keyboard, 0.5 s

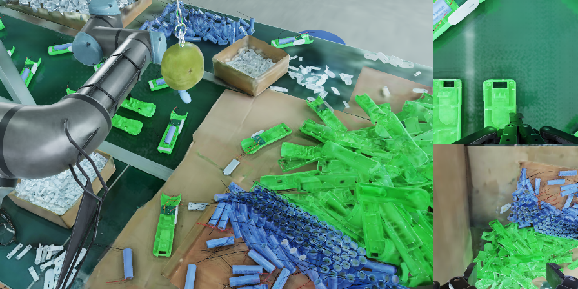R 342 356 63, 23 88 42, -90 3 43, 87. L -295 746 827, 0 100 0, 45 0 89, 2. Camera 773, 0 77 64, 100 0 0

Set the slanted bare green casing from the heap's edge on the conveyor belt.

L> d1 f5 x2
